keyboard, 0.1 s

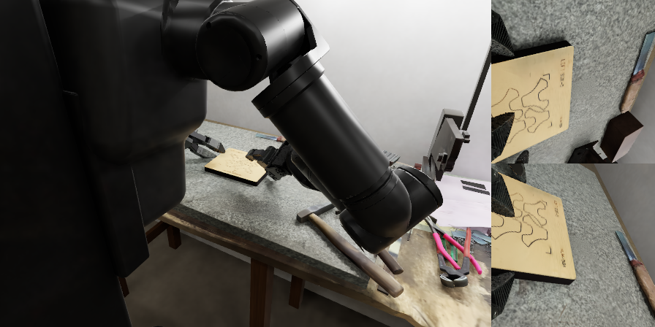R 49 500 869, -26 56 79, 78 60 -17, 64. L -85 505 952, 81 57 14, 52 -59 -61, 65. Camera 537, 0 49 87, 100 -1 0

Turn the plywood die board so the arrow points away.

R> x1 L> x1
